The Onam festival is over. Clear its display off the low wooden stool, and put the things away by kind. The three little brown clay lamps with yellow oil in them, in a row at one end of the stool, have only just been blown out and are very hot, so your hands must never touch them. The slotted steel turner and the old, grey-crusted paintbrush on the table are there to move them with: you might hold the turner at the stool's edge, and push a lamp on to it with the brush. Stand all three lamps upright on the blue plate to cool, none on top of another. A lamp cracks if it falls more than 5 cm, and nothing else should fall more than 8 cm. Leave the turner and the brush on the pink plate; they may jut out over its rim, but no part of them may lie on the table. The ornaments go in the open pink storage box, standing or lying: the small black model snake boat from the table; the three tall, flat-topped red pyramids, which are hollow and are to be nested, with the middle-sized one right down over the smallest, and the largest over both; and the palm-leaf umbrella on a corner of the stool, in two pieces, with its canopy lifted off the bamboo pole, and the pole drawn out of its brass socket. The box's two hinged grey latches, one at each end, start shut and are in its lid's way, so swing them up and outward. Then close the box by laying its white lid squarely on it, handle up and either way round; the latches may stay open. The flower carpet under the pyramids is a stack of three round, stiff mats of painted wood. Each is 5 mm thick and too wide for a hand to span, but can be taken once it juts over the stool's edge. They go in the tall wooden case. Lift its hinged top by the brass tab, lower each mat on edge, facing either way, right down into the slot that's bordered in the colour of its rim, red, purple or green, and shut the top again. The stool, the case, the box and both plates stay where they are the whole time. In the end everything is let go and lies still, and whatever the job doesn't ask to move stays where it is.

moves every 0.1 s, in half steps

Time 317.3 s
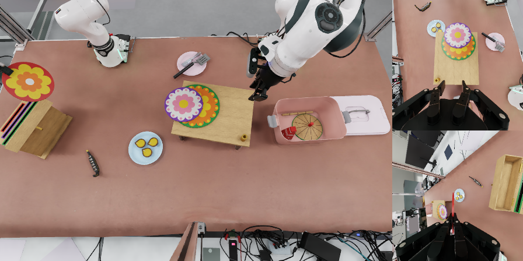C570 R335640358563573472429568518006e320604492 L548671351476597505519499598050e616593456

R462572473555500551495
R452570470555500556495
R472576471553498550495
R468578469552498552495
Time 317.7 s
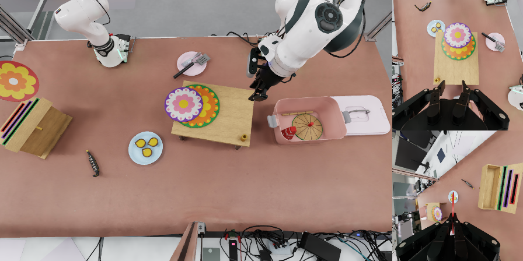C570 R323637357555579473424561523006e323601487 L548671351476597505519499598050e616593456

R465580467552498552495
R454580466553498555495
R446582465553498555495
R447582463552498557495
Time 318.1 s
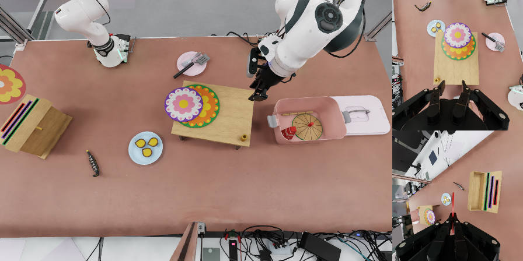C570 R309639356546585474419553528006e327598480 L548671351476597505519499598050e616593456

R448582461552498559495
R481574466551498551495
R484574468551498551495
R485572466550498549495
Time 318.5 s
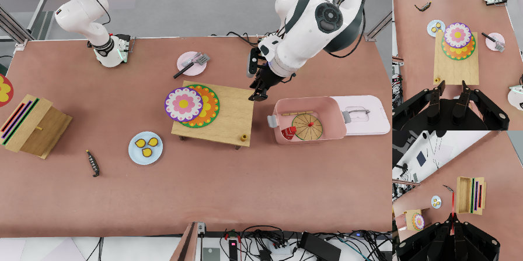C570 R296643354535591477414541531006e333595470 L548671351476597505519499598050e616593456

R475574464549500550495
R488570465549500546495
R483574463548502548495
R477578460549502546495e629524314
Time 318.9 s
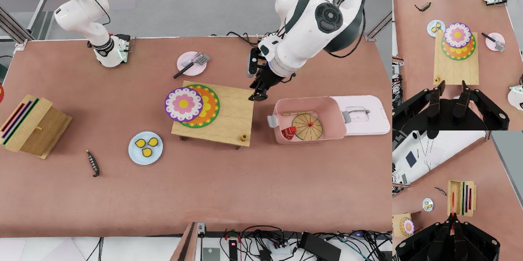C570 R285645354525594479411531534006e341594461 L548671351476597505519499598050e616593456

R466586457549502546495
R479588456547502541495
R488612452547502536495
R496632449548502534495
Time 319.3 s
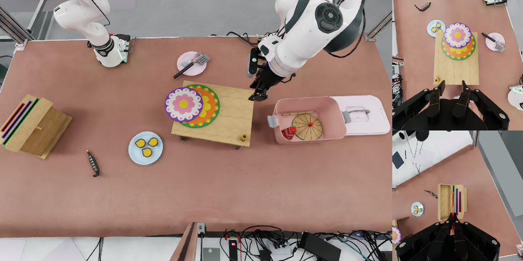C570 R275646353513597480409520537006e346594453 L548671351476597505519499598050e616593456

R513628451546500529495
R529640454545498522495
R542630460543498517495
R547636463541498516495
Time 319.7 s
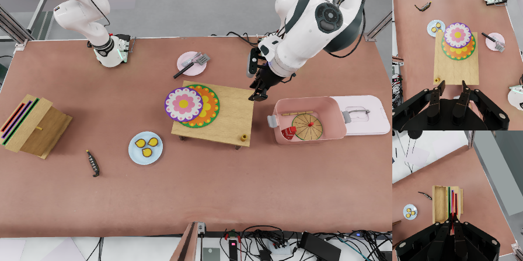C570 R272651351508598482409514539006e348595449 L548671351476597505519499598050e616593456

R547638467540498513495
R549628468540498513495
R549616468540498513495
R549614468540498515495
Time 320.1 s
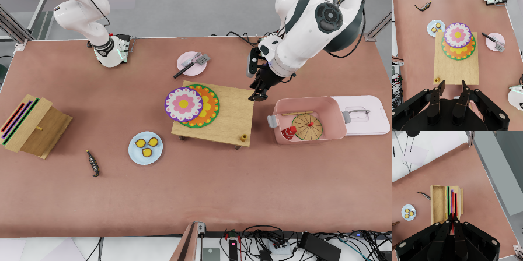C570 R272656351508598482409515539006e348595449 L548671351476597505519499598050e616593456

R549616468540498515495
R548620470540498515495
R550620471540496515495
R549618473540496515495
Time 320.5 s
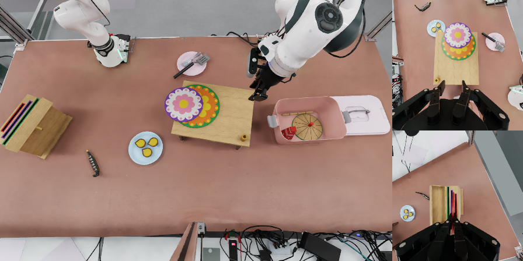C570 R272660350508598482409514539006e349595449 L548671351476597505519499598050e616593456

R548616474540498515495
R548614474540498515495
R547610476540498515495
R544604477540498515495
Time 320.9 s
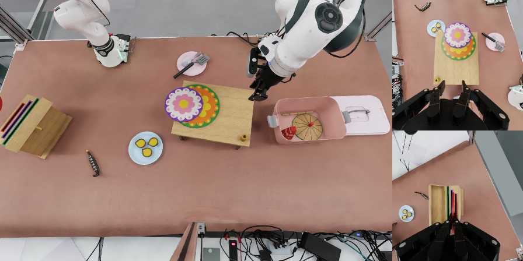C570 R273663350508598483409514539006e349595449 L548671351476597505519499598050e616593456

R544598477540498515495
R544594479540498515495
R544594479540498515495
R544594479540498515495
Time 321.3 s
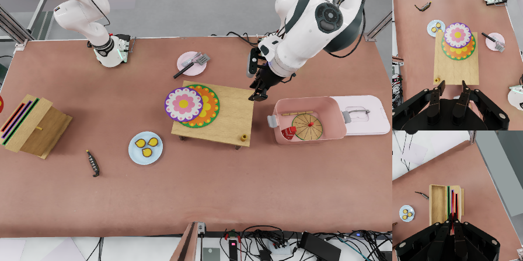C570 R274663349509598483409515538006e349595448 L548671351476597505519499598050e616593456

R537592483540498515495
R525590490539500517495
R512582497536502518495
R502572501533502518495
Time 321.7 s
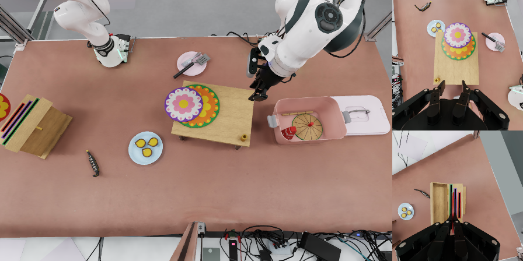C570 R279667347508599488408512537006e352596444 L548671351476597505519499598050e616593456

R497560501528502516495
R496552500524502514495
R495546502521502512495
R493542501517502511495
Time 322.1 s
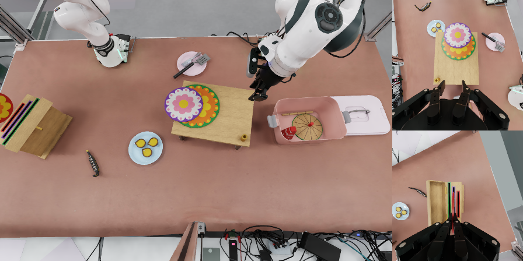C570 R279671347505600494408507538006e355598439 L548671351476597505519499598050e616593456

R495536502514502509495
R495528502510502507495
R497518501507500504495
R497508501
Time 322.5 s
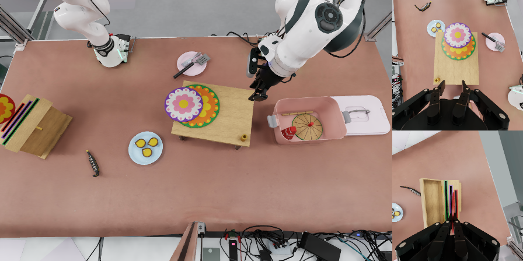C570 R278675347501600500408501539006e357599435 L548671351476597505519499598050e616593456

hold
hold
R504496500
R504498500
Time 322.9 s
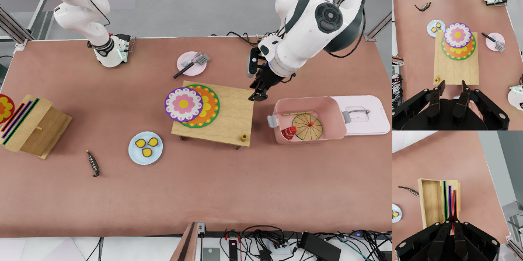C570 R277675347501600501408501540006e357600434 L548671351476597505519499598050e616593456

R507500499
R507500499
R506500501
R504500500
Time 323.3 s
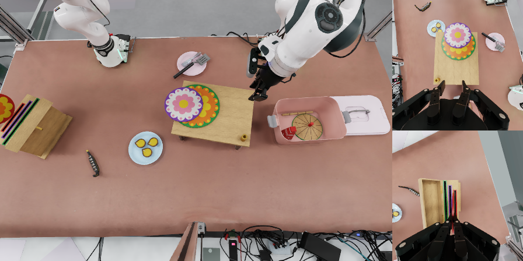C570 R278675347501600501408501539006e357600434 L548671351476597505519499598050e616593456

R504502500498500499495
R504502500499500502495
R504504502500500504495
R504506502
R501508503501500507495
